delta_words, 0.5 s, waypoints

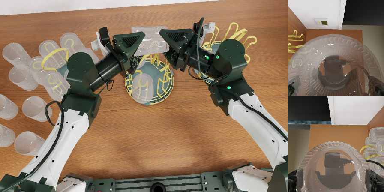R 42 566 362, -86 0 52, 0 100 0, 68. L -19 566 352, 77 0 64, 0 -100 0, 77. Camera 903, -2 94 34, 100 2 0

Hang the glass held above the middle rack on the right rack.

R up 1 near 1 tipaway 1 close 41 L down 1 tipaway 0 open 17
